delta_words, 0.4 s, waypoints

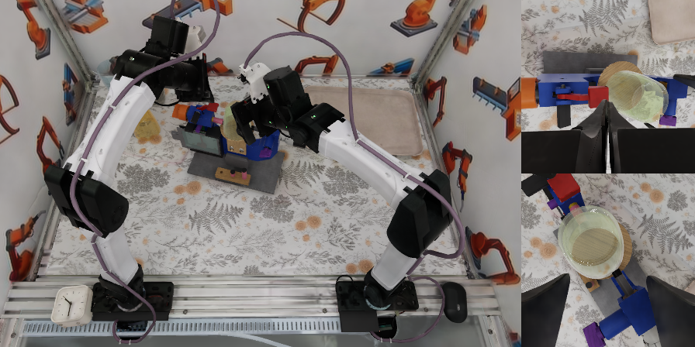R -6 704 545, -56 56 61, 74 0 68, 81. L -109 662 585, 39 72 58, 92 -34 -20, 0. Camera 954, 2 87 49, 100 -2 0

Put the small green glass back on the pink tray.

R left 30 up 12 away 20 tipaway 3 ccw 2 tipleft 3 close 1 L right 0 tipaway 0
